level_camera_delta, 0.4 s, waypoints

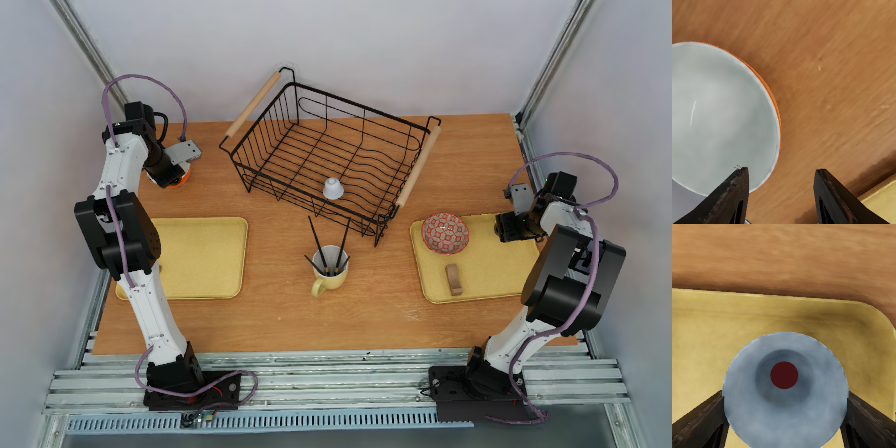R 410 907 493, -6 91 40, 99 0 16, 56. L -442 856 627, -6 96 28, 64 25 -73, 36. Camera 951, -2 87 49, 100 2 0

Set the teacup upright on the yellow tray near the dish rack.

R498499499500500501487 L501498501501500500499
